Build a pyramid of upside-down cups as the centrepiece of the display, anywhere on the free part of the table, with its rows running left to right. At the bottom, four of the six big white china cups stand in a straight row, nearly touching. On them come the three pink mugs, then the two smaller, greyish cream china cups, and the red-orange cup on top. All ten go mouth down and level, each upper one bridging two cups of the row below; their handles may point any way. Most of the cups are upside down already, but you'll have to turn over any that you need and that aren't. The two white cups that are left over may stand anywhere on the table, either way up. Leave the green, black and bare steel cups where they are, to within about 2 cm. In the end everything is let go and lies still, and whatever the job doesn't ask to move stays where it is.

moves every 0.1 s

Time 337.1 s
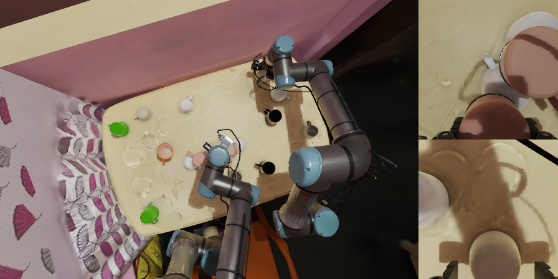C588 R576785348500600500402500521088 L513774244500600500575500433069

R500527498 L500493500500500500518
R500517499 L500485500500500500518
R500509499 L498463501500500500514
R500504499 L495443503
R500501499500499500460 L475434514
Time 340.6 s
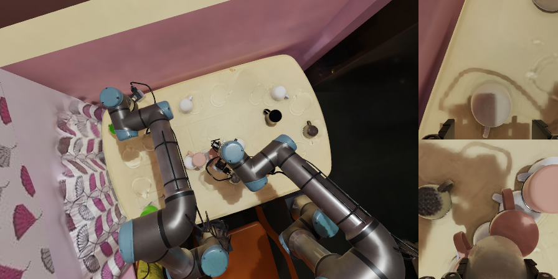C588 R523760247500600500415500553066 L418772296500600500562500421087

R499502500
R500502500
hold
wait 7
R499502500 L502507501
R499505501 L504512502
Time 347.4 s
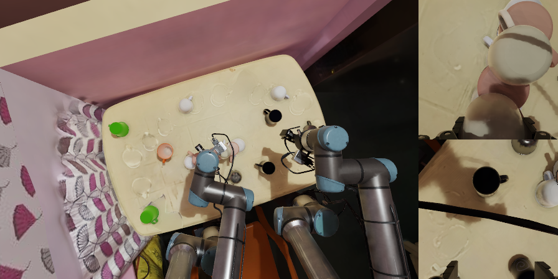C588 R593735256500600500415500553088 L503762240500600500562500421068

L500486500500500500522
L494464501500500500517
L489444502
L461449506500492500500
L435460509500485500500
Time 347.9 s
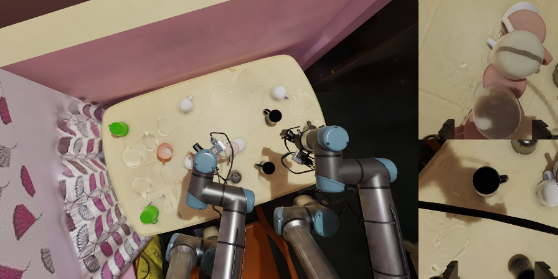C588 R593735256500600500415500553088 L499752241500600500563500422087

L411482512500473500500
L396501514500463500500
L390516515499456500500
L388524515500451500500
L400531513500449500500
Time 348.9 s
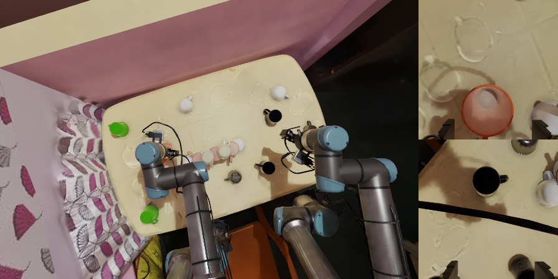C588 R593735256500600500415500553088 L452761247500600500600500491087

L494508501500492500500
L497505500500496500500
L498503500
L499502500
hold
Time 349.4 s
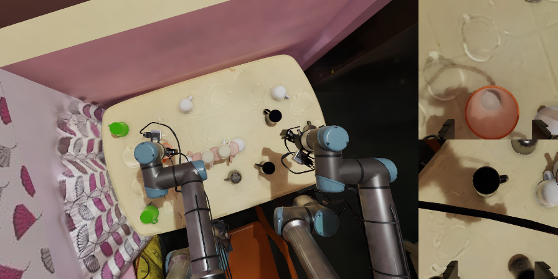C588 R593735256500600500415500553088 L451763248500600500600500496087

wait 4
L500507501
L501515502
L501532502
L501546502
L501546501
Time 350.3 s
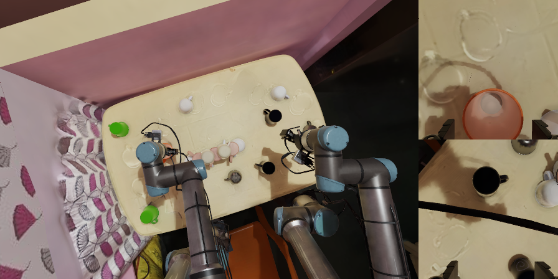C588 R593735256500600500415500553088 L451769248500600500600500496087

L501542500
L501529500
L501518500
L501508500
L500502500
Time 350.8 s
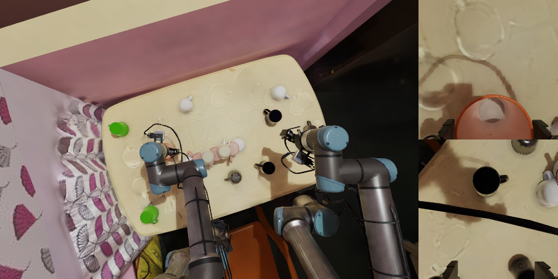C588 R593735256500600500415500553088 L451777248500600500600500496087

L500498500500500499462
L500496500500500499462
L500496500500500499462
L500495501
R493498503496501501500 L501488501500500500472
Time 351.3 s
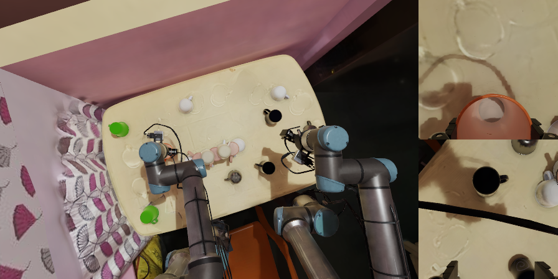C588 R593735256500600500415500553088 L451777248500600500600500496077

R486497505491502503500 L501481501500500500472
R469493511477505506500 L510462502502502500473
R454489515465508509500 L519445503504504500490
R442486519449514511500 L539431506512513500490
R434483522438518512500 L557422507520522499490
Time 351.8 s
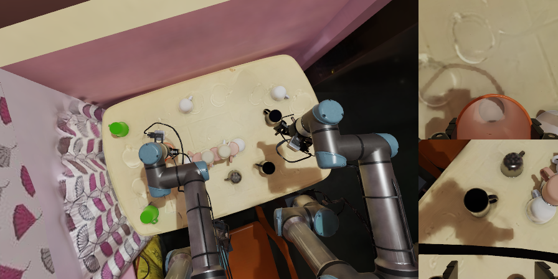C588 R584732259492596474418509557088 L455765249500600504600500492077

R430481523429522509500 L574422509532535500490
R428480525424525506500 L586424510541545501490
R427479526421527500500 L594426511549552504490
R427478528420528496500 L599427511553557507490
R427478530419528489500 L601428510557558510490
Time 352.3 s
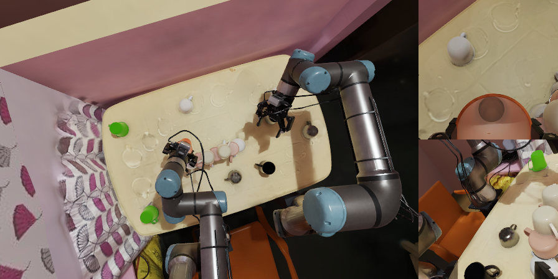C588 R562726265473550418432550553088 L480743253509590542586514451077

R426478531418527485500 L603427509559559513490
R429479532423524481500 L602428508562557516490
R431481532427521479500 L600429507564555518490
R443486527441515481500 L590435505562550519490
R455490522454511484500 L580442503561545518490
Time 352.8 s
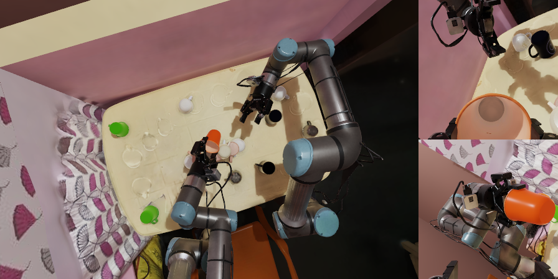C588 R542720274454488412454588512088 L510722257534554577544564437077

R470494515470507489500 L562455500550535515490
R482497510482504493500 L547466499540526512490
R490499505491502496500 L530479498526517508490
R495500503496501498500 L518487498516510505490
R497501501 L510493498508505503490
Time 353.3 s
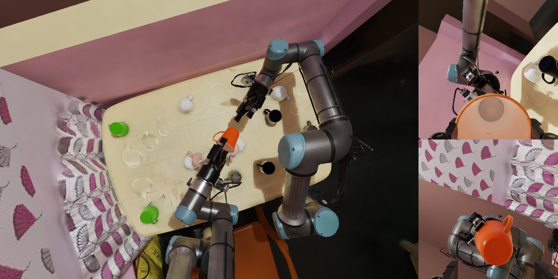C588 R536718277449475418461592496088 L523713257550527582521588458077

R498501501 L505497499504502501490
L503498499
hold
hold
hold
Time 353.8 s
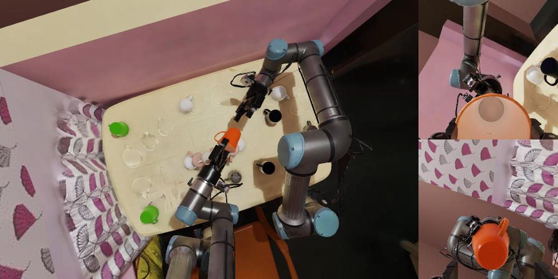C588 R536719277449474418461592496088 L524712257551526582519590460077

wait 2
R498498494
R496495488
R488490475
R480485462
R475483455
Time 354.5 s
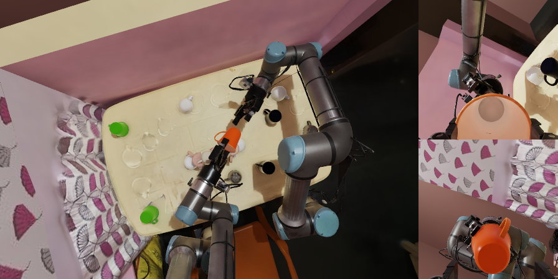C588 R533717272449474418461592495088 L524712257551526582520589460077

R471482451
R475485457
R479488465
R487492477
R493495486
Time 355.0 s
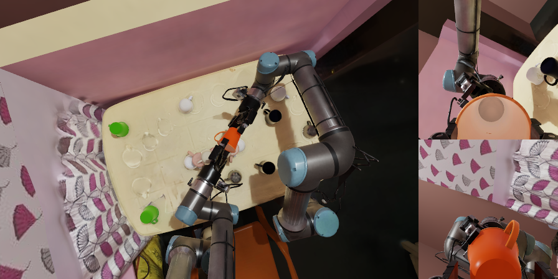C588 R527713261449474418461592495088 L524712257551526582520589460077

R497497494500500500460
R499498498500500500460
R500498500500500500460
hold
R501499500500500500460
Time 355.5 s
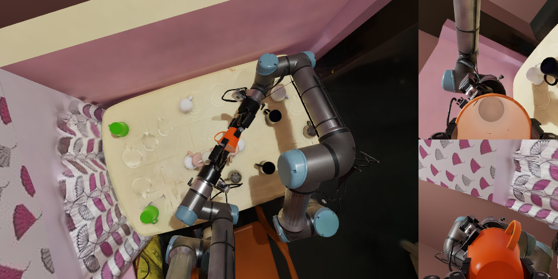C588 R526713260449474418461592495060 L524712257551526582520589460077

R501499501500500500470
R501499501500500500470 L500500500500500500514
R501499501500500500470 L500500500500500500511
L496498494500500500511
L493497488500500500511
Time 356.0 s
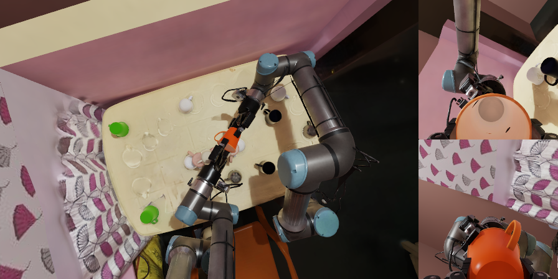C588 R526713260449474418461592495059 L524712256551526582520589460083

R503503504 L479498476500500500508
R505506508 L466500466
R500511502 L451506460496498501500
R494515495501499500490 L441511458492495502500
R490517489508495503490 L434517457484489504500
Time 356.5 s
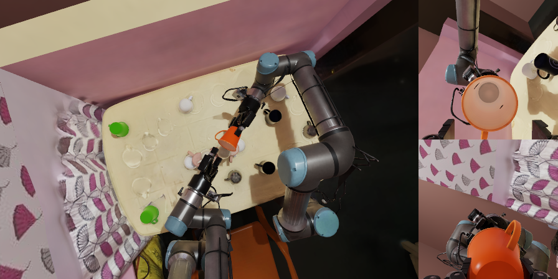C588 R527714260449475418461592496059 L513712247550528582520589458087

R488517484514490505490 L430521458478484505500
R487517482528481510490 L427524458470479507500
R488517481539473514490 L425526457464476508500
R489517482551464518490 L424527456460474508500
R489518483560458520490 L424526455458473508500
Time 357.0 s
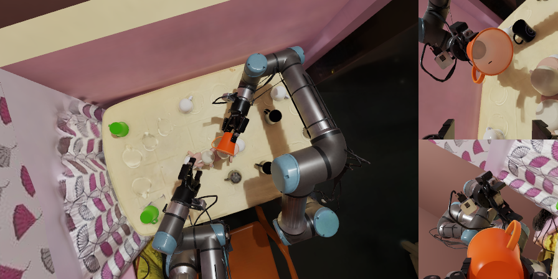C588 R523720255470497405450586513059 L491719236530556578525574437087

R489517484566455521490 L424526454456473508500
R489516486569454522490 L425525453455473507500
R488516489571455521490 L425524453455473506500
R487515491572456521490 L425524452454474505500
R486514491573459521490 L425523452454475504500
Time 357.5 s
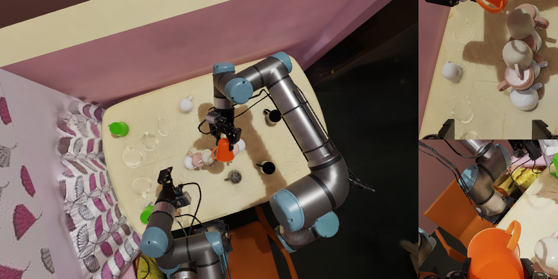C588 R521726250507561421422553533059 L468727223507587549542542420087

R484513492574461522490 L426524453454477502500
R484511491570467521490 L430522456458480501500
R484511491565471521490 L435520459462482500500
R485511489552479518490 L448516467470486499500
R486512488541485515490 L460512474477490499500
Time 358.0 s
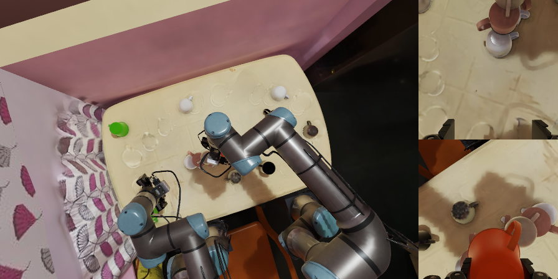C588 R516730247507598481404511526059 L449733211500599510558509419087

R488520487526491510490 L474508482485494499500
R489527487516495506490 L484505489491496499500
R492529489508497503490 L492503493495498500500
R495529492504498502490 L496502496
R497522495 L498501498
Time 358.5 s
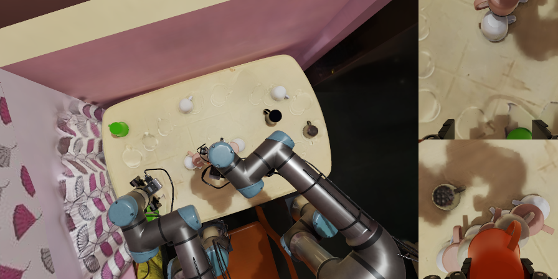C588 R513737244500600499402501521059 L444735207500600500562500421087

R499514497 L499501498
R499509498
R500505499
R500503499
R500502499
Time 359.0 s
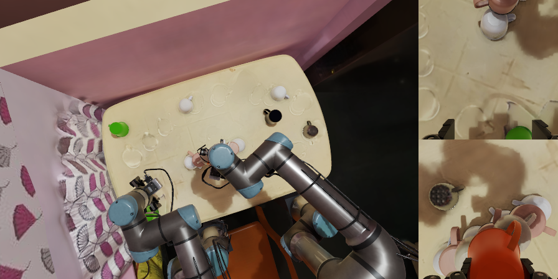C588 R513740244500600500402500520059 L443735207500600500562500421087

hold
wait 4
R500503500
R500506500
R500508500
R500509500
